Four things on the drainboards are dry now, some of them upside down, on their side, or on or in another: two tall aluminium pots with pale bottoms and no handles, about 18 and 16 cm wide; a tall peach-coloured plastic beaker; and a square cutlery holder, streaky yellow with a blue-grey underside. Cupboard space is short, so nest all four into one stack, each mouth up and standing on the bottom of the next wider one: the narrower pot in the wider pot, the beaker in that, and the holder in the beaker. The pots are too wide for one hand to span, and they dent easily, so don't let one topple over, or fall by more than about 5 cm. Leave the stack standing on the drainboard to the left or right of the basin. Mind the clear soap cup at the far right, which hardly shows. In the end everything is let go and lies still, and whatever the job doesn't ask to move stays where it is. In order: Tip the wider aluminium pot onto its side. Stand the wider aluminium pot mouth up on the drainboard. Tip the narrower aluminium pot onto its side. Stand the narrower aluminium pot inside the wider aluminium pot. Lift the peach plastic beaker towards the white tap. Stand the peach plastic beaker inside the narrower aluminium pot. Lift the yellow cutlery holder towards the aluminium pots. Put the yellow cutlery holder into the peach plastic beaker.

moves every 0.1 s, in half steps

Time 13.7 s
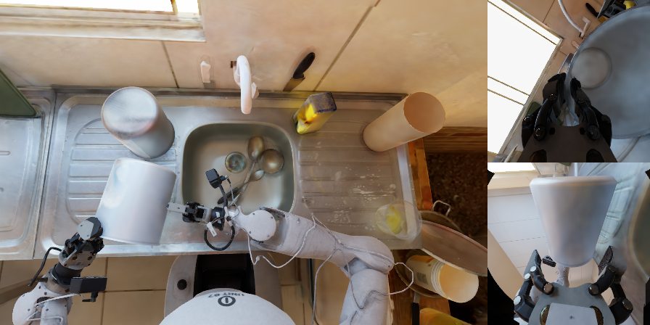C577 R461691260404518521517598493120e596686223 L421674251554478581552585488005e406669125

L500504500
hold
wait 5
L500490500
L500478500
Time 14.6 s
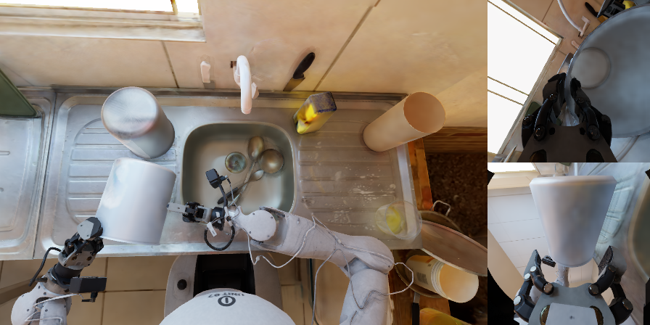C577 R461691260404518521517598493120e596686223 L421674251554479581552584487005e406668125

L488450499494500499496
L478426501489498495496
L450418504477494495496
L428422508467492492496
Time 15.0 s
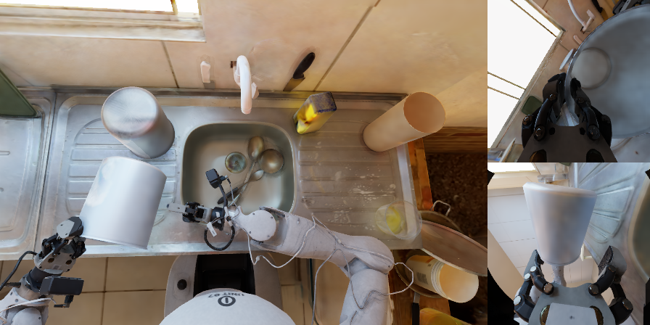C577 R461691260404518521517598493120e596686223 L413663252550491586558578474005e403661123

L406436521461486493496
L397448530457482491496
L398460542457478491496
L409466549459476491496
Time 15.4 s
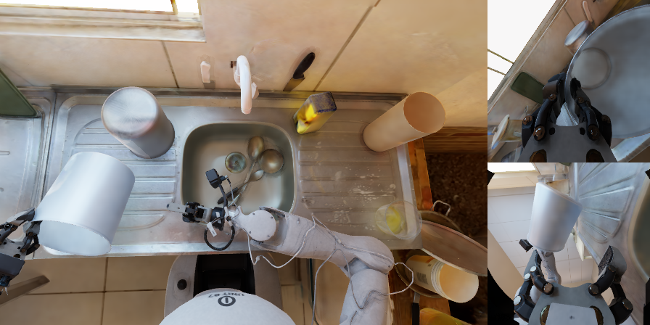C577 R461691260404518521517598493120e596686223 L392656259537518591569560459005e392652128

L422472558461476493496
L429478561463474492496e434484568
L438480570465470490496e434524590
L441470579469468490496
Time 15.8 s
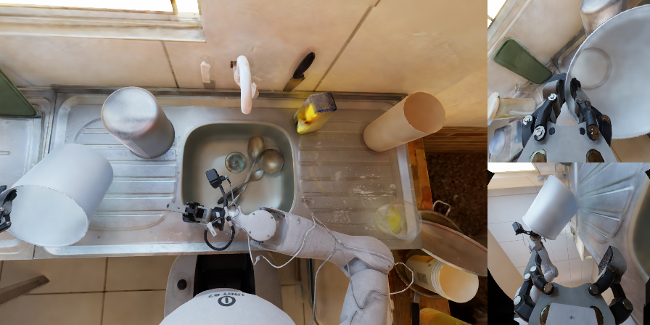C577 R461691260404518521517598493120e596686223 L378656269523542588580544459005e381647139

L449466593466464488496
L453470598466462488496e440462636
L466474605470462487496
L471480610470460485496
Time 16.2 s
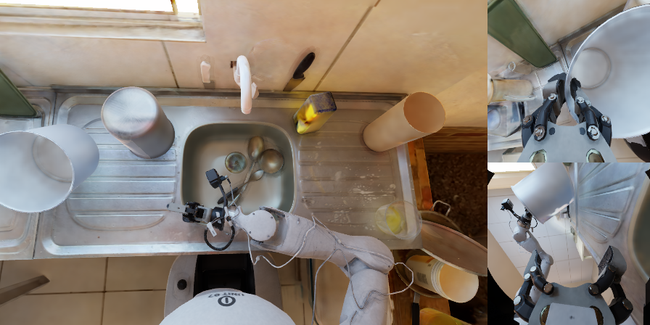C577 R461691260404518521517598493120e596686223 L366653291501566575594525477005e368638169

L483490613468460484496
L489498614468458482496
L501512611471460477496
L508522606473460475496
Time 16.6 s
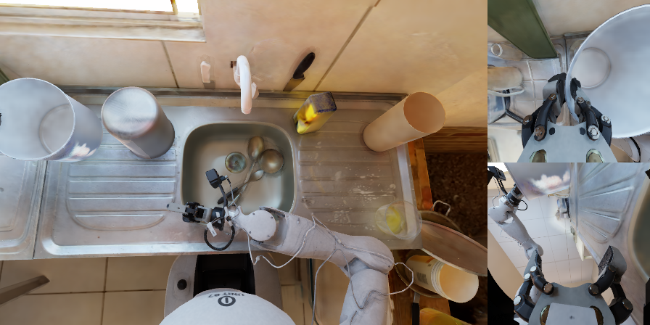C577 R461691260404518521517598493120e596686223 L364656313492582556600508502005e371624200

L510538581475466475496e560434620
L511544563481474476496e562450597
L494530535488480487496
L499522522495486491496
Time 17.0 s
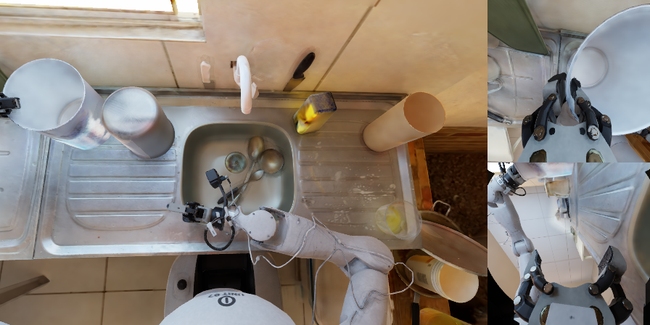C577 R461691260404518521517598493120e596686223 L366665323496590544598495518005e381617218

L503514510497494494496
L505500505
L504492504
L504492504
L504492504
L506492503
L504492504
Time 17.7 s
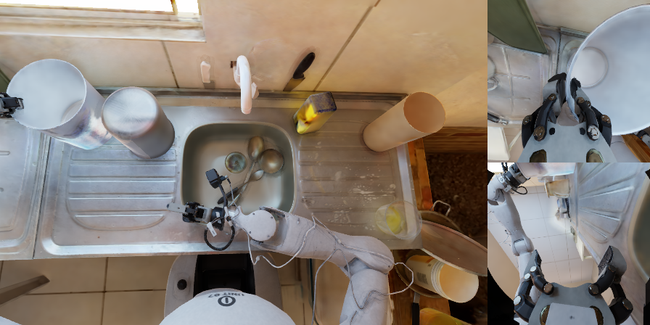C577 R461691260404518521517598493120e596686223 L366666324497590543598494520005e382617220

L504492504
L502494502
L502496502
hold
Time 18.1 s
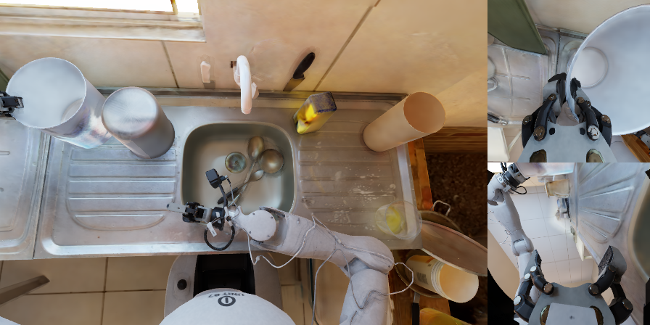C577 R461691260404518521517598493120e596686223 L366666324497590543598494520005e382617220

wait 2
L500506502
L498512502498500502496
L496526500
L494534499496500504496
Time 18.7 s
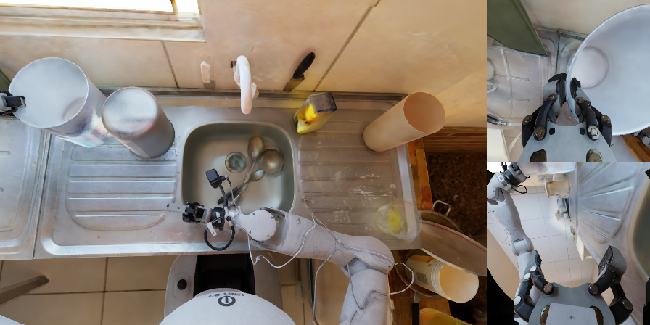C577 R461691260404518521517598493120e596686223 L367668325496590543598495520005e382618220

L494536497
L494532497
L494526497
L493520495e502496500
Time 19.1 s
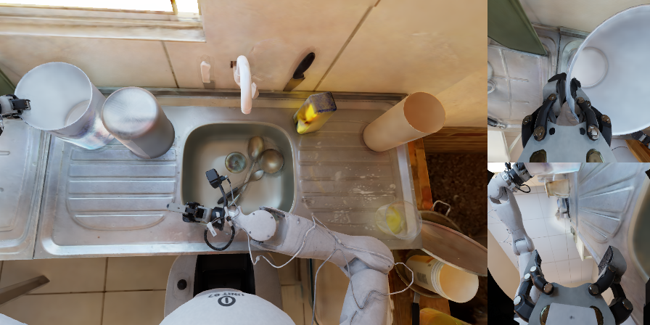C577 R461691260404518521517598493120e596686223 L366672325495590543598496520005e382619220

L495512495e502494500
L496504496
hold
hold
L498502498
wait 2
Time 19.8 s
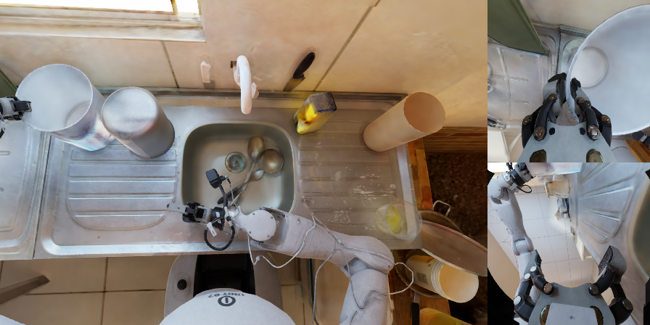C577 R461691260404518521517598493120e596686223 L366673325495591542598496520005e382618220

R500500516512500499500 L498502498498500502517
R498500532522500495500 L498500500498500502517
R495502563543500489500 L500498498498500500526
R494498581559498485500 L498496496498498500515
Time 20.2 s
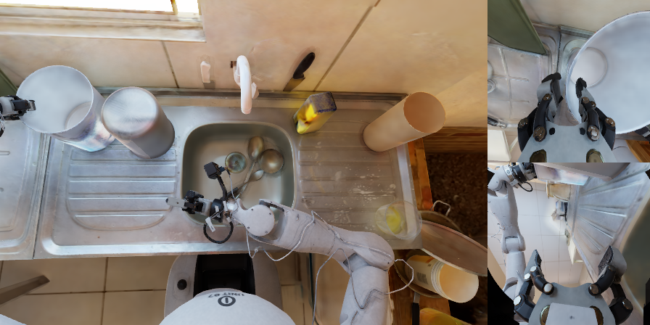C577 R461691269405517525522596517120e594683227 L366672325495591542598496520029e382618220

R495498597571498484496 L498474498500500500510
R494498601579496483500 L498456500
R494502601580494482495 L505440489507504493529
R496500601581492484500 L513436476512506486528
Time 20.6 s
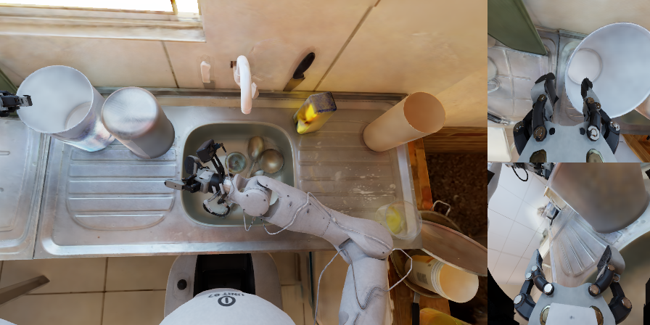C577 R460689287405513529529574561116e591677235 L367665324497590543598495518046e382616219

R498502605581490486500 L524458449525512477535
R499504607579490489500 L540482431535520470521
R498506601571490490500 L552514413543524469527
R497506591565488490500 L564530412549526472518
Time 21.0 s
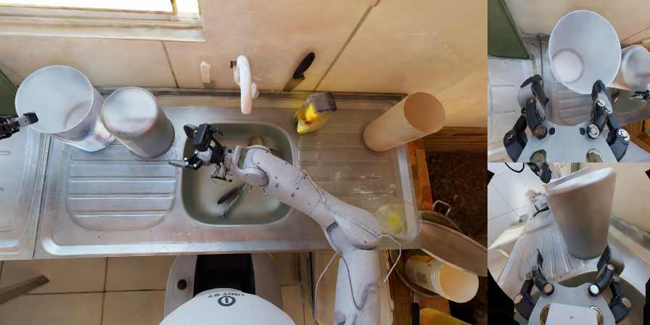C577 R460688308403504525526525593115e581671242 L373659313519575563596473502086e369625195

R496502569546490495500 L575550417552528476525
R494504549530496496500 L580560424552526480517
R495502523514498498500 L587576435549524486512
R497502506 L591580449547524492505
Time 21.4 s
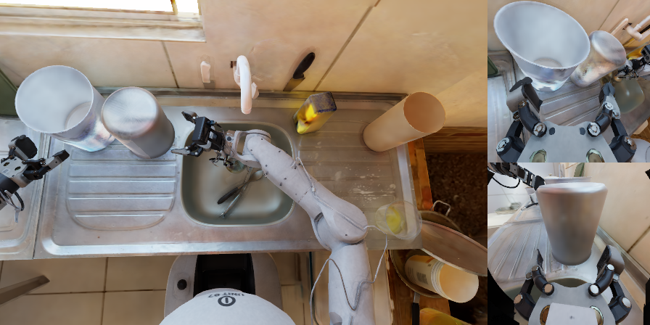C577 R459688318402501521521501598115e571669246 L391669298543536583589468467113e368641169

L593582465544522497500
L588582478540518499500e499514510
L586576494535518506500e492492551
L584560510533516508500
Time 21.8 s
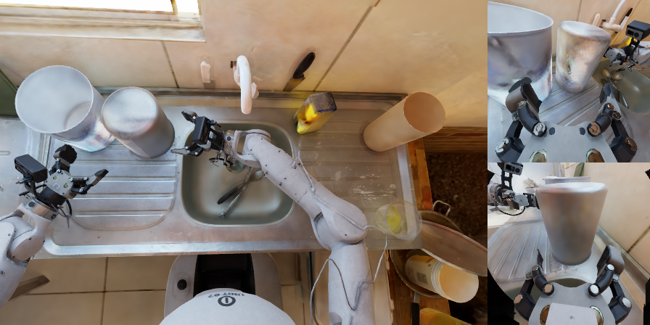C577 R459688318402501521521501598115e571669246 L409681296553508584584484448114e368641173

L569548524525512511500
L563546525518510514500
L547538521511508511500
L532534512505506507500
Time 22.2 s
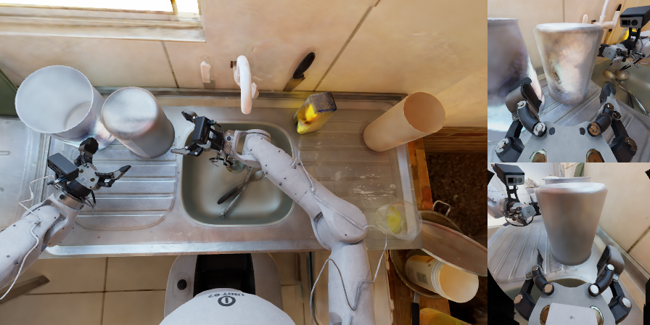C577 R459688318402501521521501598115e571668246 L420686301558499582582497442114e369629198

L511520507
L504510502
L498506498
L498506498
L498506498
L498506500
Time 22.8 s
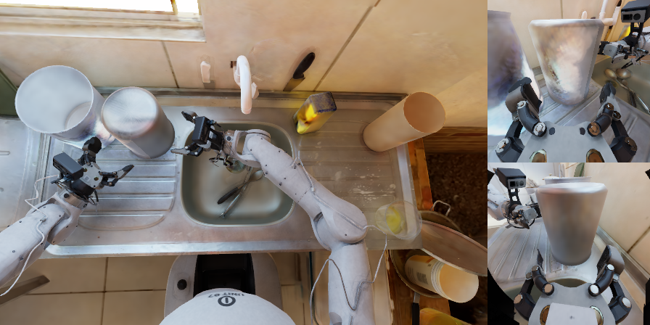C577 R459688318402501521521501598115e571668246 L421688302558500581581499442114e370628201

hold
hold
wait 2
R494500501 L505498505
R488498503 L507498509
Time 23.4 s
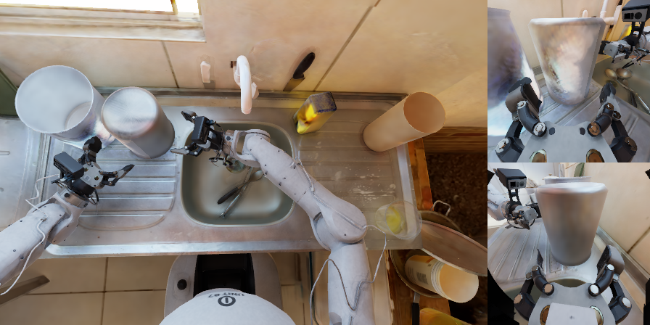C577 R458688318402501521521501598115e570668246 L421688303558500581581499442114e371628202

R476498505 L514500518
R466498506 L519500524
R462500506 L523500527
R464500506 L521500528
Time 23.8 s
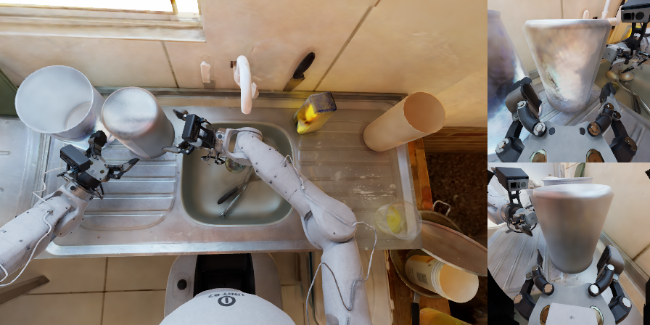C577 R452688319402500521521501598115e563668247 L425688308558500582582499442114e373628207

R476500505 L516502518
R484500504 L510502513
R492500503500500500468 L505502507500500500468
R496500502500500500468 L504500504500500500468
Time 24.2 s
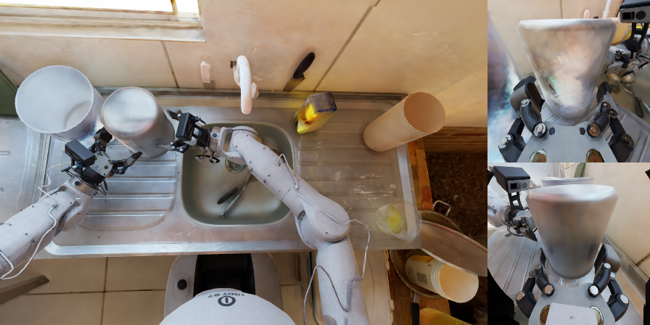C577 R449688320402500521521501598096e560668247 L426688310558500582582499442096e374627211

R498500500502500500479 L502500502500500500479
R496502498502500498494 L504500500500502500494
R494502497 L506500499
R493500495 L506500499
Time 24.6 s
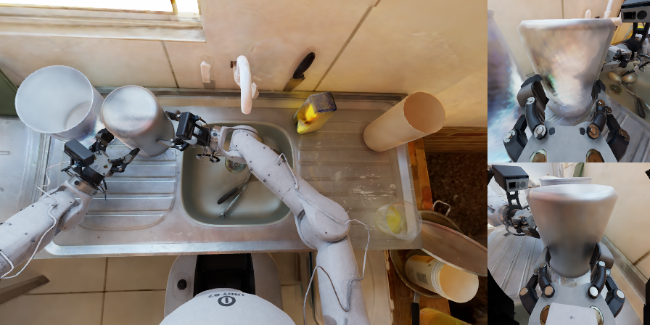C577 R449688321402501522522500598084e559667247 L426688311557500582582499443086e374627211

R495500495 L506500497
R495500495 L506500497498502500507
R495500495 L506500497
R495500493 L506500497
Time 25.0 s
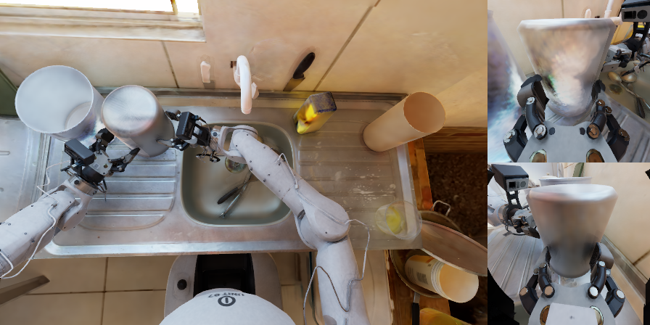C577 R449688321402501522522500598084e559667247 L426688311557500582582499443086e374627211

R495500493 L506500497
R495500493 L506500497
R493500493 L506500497
R495500495 L506500497
R495500495 L506500497
R495500495 L506500497
R495500495 L506500497
R491500495 L506500499500500500504
R489500495 L508500501
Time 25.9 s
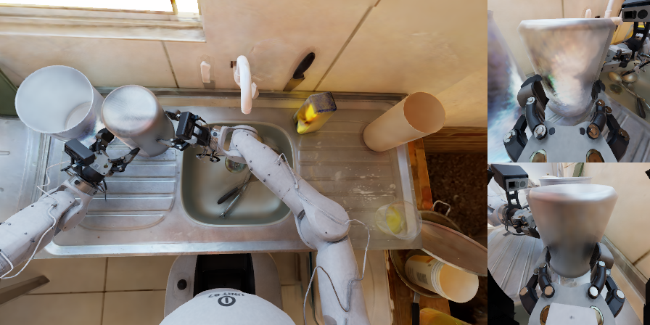C577 R449688321402501522522500598084e560667248 L426688311557500582582499443085e374627210

R491494493 L508494499
R493488489 L509488495
R494476470498498502500 L512476478498504498500
R497466456496498502500 L514464464
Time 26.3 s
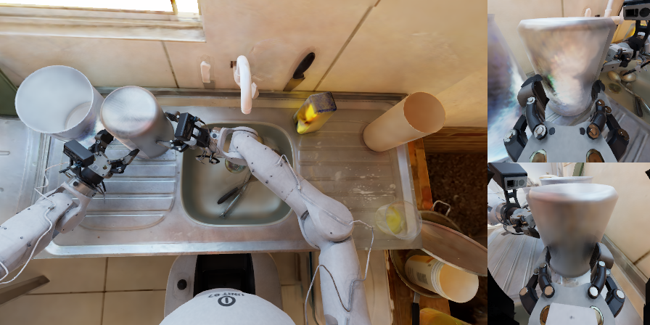C577 R449687320403502522522501597084e562667248 L426687310557502582582499443085e373627208

R499454438487498506500 L516450446490504499500
R501450423479500507500 L518442431480504500500
R504450415469500508500 L521436441479504496500
R502468445479500507500 L519438459485504496500
